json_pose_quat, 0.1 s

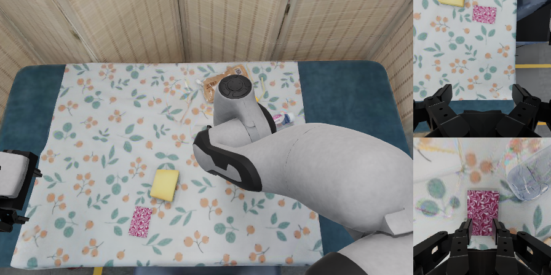R 558 -49 54, 0 -1 -100, -22 -98 0, 30. L 342 378 296, -2 2 -100, -100 4 2, 85. Camera 240 2 863, 38 2 -92, 1 -100 -1
{"right": {"position": [0.558, -0.049, 0.054], "rotation": [0.002, 0.994, -0.110, 0.002], "gripper": 0.030}, "left": {"position": [0.342, 0.378, 0.296], "rotation": [0.001, -0.694, 0.720, 0.015], "gripper": 0.085}}

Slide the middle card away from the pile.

{"right": {"position": [0.560, -0.050, 0.053], "rotation": [-0.001, 0.994, -0.110, 0.003]}}
